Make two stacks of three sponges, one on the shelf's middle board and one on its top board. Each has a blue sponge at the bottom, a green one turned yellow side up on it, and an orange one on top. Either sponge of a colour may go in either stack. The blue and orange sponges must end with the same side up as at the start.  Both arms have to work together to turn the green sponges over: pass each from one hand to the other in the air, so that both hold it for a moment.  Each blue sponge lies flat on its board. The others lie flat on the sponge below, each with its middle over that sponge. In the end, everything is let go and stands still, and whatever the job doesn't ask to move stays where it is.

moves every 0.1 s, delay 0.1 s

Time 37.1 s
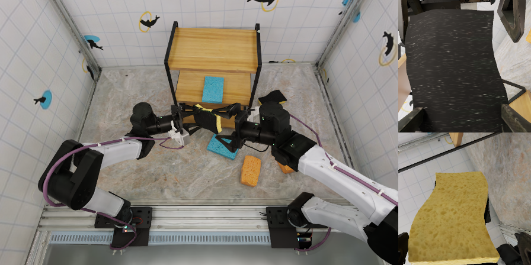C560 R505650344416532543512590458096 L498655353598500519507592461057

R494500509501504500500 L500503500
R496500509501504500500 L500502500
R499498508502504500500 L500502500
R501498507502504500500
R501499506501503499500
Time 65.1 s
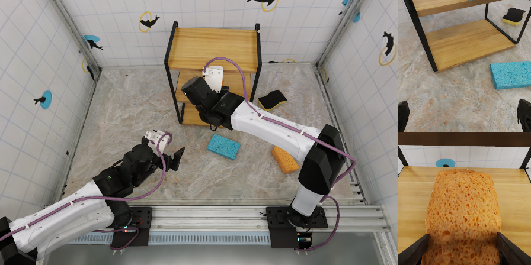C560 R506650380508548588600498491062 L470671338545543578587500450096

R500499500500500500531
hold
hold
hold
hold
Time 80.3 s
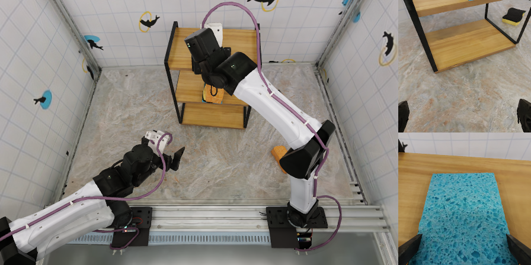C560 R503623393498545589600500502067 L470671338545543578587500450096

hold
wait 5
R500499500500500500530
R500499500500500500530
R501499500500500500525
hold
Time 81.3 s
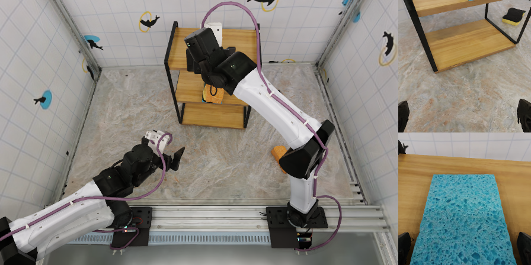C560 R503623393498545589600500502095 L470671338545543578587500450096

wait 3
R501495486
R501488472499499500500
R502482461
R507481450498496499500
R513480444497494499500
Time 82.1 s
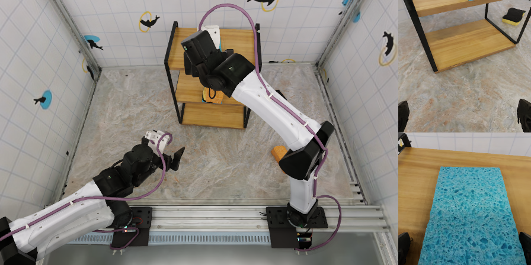C560 R500623386496547588600498506095 L470671338545543578587500450096

R523491446495492499500
R527504451494491499500
R526517455492488498500
R522523462492486498500
R519523467494485499500
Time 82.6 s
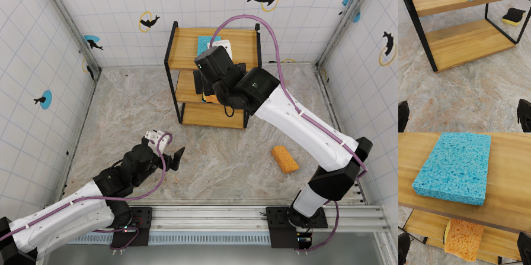C560 R510628367487557581598494519095 L470671338545543578587500450096

R518523470495485501500
R519523474496485502500
R520522478497486503500
R519522480497486503500
R518523480497486503500
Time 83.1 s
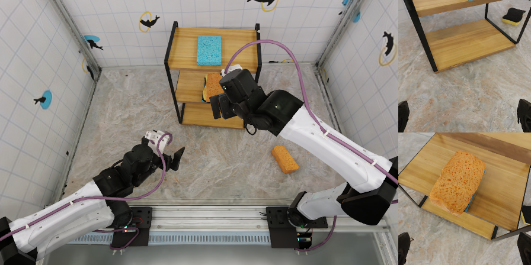C560 R518641359478564573594494533095 L470671338545543578587500450096

R517524479497485503500
R517525478497485503500
R515522477498485503500
R511517478499486503500
R508513480499487503500
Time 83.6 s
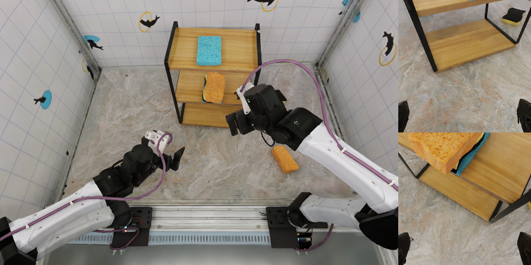C560 R528654351469570564589497546095 L470671338545543578587500450096

R506510483499489503500
R505508485500490503500
R503506487500492503500
R502504488501493503500
R502502489501494503500
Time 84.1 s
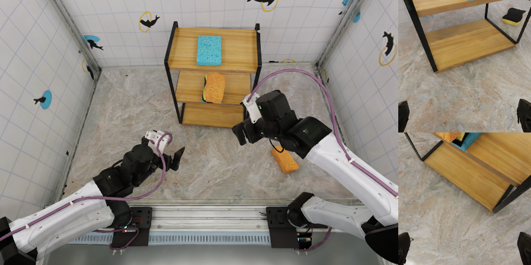C560 R530658348464572559585498553095 L470671338545543578587500450096

R503503489501495503500
R503502489501495503500
R503503488500496502500
R503502489500496502500
R502502491500497502500
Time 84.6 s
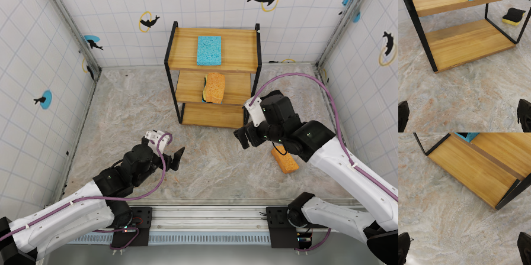C560 R531659346462572558583499556095 L470671338545543578587500450096

R502502491500497502500
R502502492
R502501492
R502501493
R501501493
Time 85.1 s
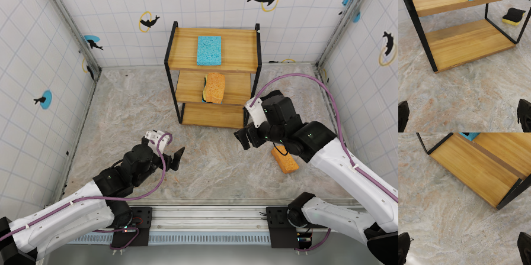C560 R532660345461572557582499558095 L470671338545543578587500450096

R501500495
R500500497
hold
hold
hold
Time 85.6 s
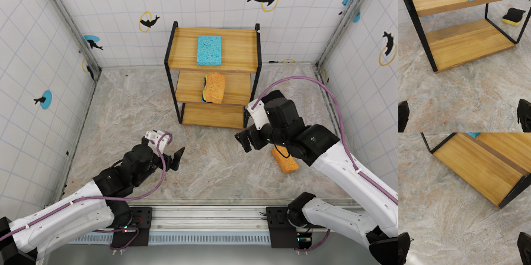C560 R532660343459572556581500558095 L470671338545543578587500450096

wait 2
R507502509496506504500
R514505518491512508500
R521507524486516511500
R520509526484517513500
R520505525483516515500
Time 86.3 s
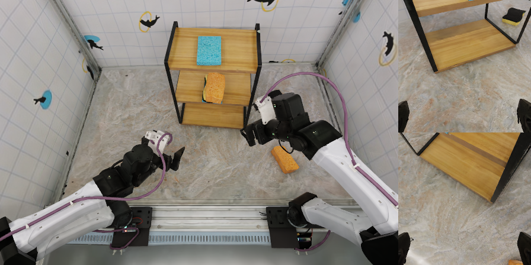C560 R540663350463575555589511544095 L470671338545543578587500450096

R521500524484516516500
R523500522483516516500
R524503520482516516500
R526505518481516516500
R528505517481516516500
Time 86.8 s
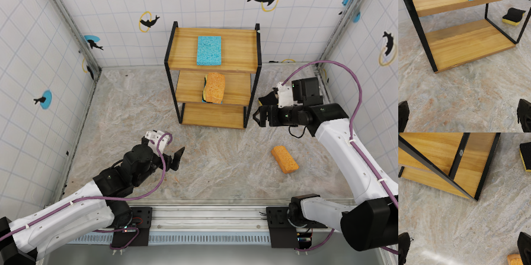C560 R553665361463577551593533518095 L470671338545543578587500450096

R528506518480516516500
R527507518480516515500
R525509520480517515500
R523511520479518514500
R520514523479520512500
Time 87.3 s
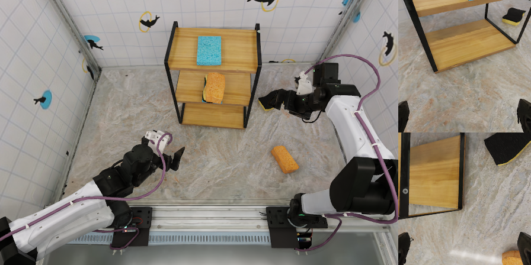C560 R569668373462581544586548485095 L470671338545543578587500450096

R517516525479521511500
R512520527479523508500
R510523529478524505500
R505527531479525501500
R501530532479525498500
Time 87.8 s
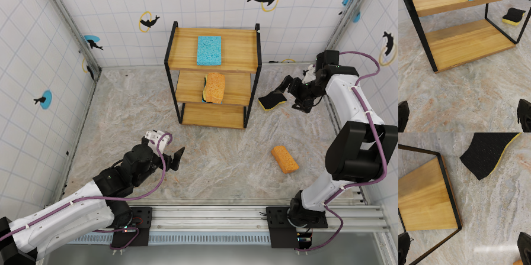C560 R574673386466585539576550458095 L470671338545543578587500450096

R495533529479524495500
R493533529479524493500
R496535525479524492500
R499535519480524491500
R502532510481521492500
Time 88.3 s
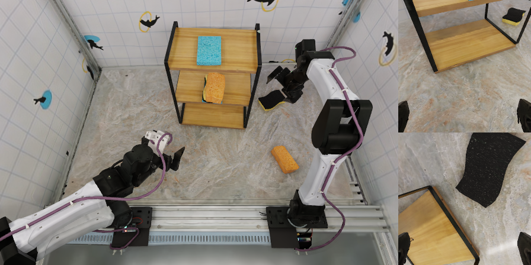C560 R570682402479592532565538434095 L470671338545543578587500450096

R504531503482519492500
R505528499483516492500
R504528497484514493500
R503527495485512493500
R502525493485510494500
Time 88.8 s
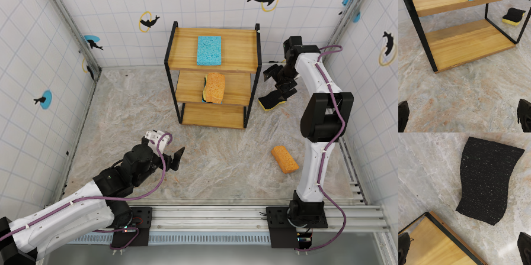C560 R571688408489596526554528421095 L470671338545543578587500450096

R502523491487509495500
R503522491487508495500
R503523489487508494500
R503525491487508494500
R502524488487507494500
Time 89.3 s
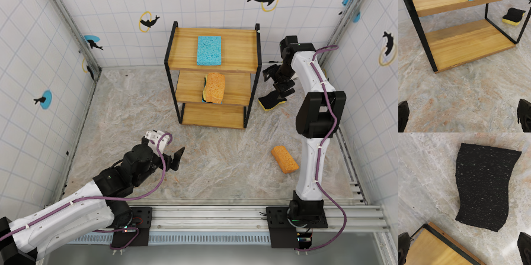C560 R572690410493597522548523415095 L470671338545543578587500450096

R502522487488505495500
R502518487489503496500
R502516487490502496500
R501516488491502496500
R501517487491502496500
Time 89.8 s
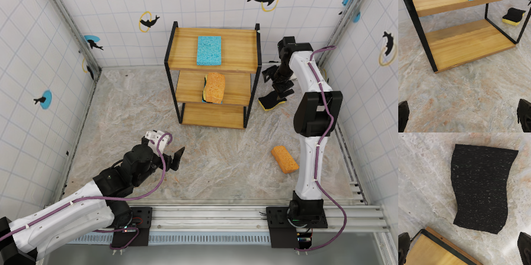C560 R572692409496598518546518413095 L470671338545543578587500450096

R501515489492502497500
R500510491494501498500
R501504495496501499500
R501499498
R500498500
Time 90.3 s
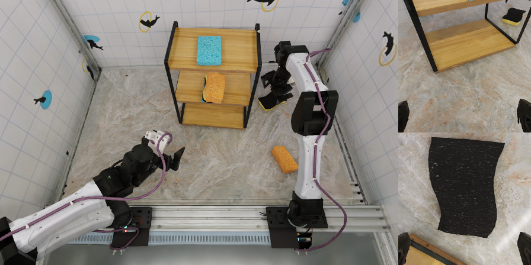C560 R572696406498599512545512411095 L470671338545543578587500450096

hold
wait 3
R499512501500501498500
R499522501499501496500
R499526501499502496500
R499526504500501496500
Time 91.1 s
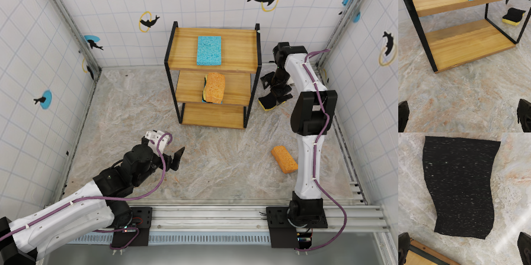C560 R572699405501600509545508411095 L470671338545543578587500450096

R501524506501502497500
R502522507502502497500
R502520506502501497500
R501518506
R501515506
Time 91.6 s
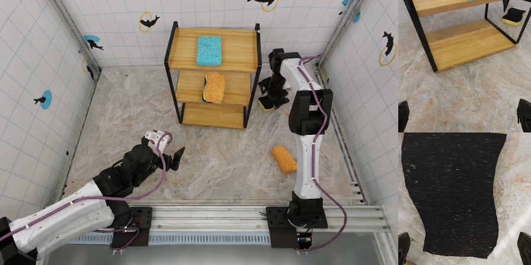C560 R572705405504600509544506410095 L470671338545543578587500450096

R501515505
R501516504
R501517503
R500514503
R500511503
